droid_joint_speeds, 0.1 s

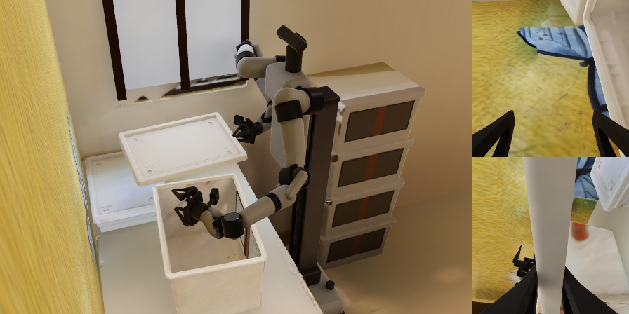R joints -4 88 -108 -134 126 -61 -80, 158 -158 278, 95 31 2, 6 -13 -99, 20. L joints -12 37 13 -77 -64 -78 6, 511 256 354, 52 -85 -9, -3 9 -100, 71. Camera 756 1497 1381, -28 -78 -56, -94 34 0

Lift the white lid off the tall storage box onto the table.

[0.25, -0.19, 0.15, 0.11, 0.22, -0.21, -0.18, 1.00, 0.00, 0.00, 0.00, 0.00, 0.00, 0.00, 0.00, 0.20]
